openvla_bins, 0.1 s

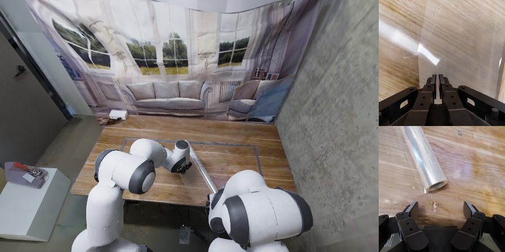R 176 454 1071, 16 10 98, 97 -17 -15, 72. L -42 316 1213, -1 65 76, 89 -34 30, 5. Camera 1145, 2 -66 -75

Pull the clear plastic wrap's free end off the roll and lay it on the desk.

128 128 128 128 128 128 216 128 128 128 128 128 127 0
